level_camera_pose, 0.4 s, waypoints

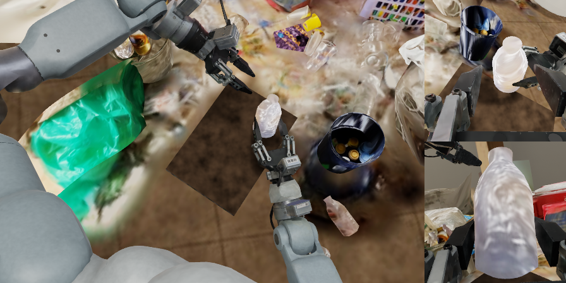R 136 891 327, -22 -19 96, 96 15 24, 58. L 86 798 382, 76 55 -35, -18 -33 -92, 54. Camera 1189, 0 96 29, 100 0 0
R534723332478481596596515524058 L521700345576555465482467408054

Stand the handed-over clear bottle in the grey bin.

R534723332478481596596515525018 L523699344577553464482465408054
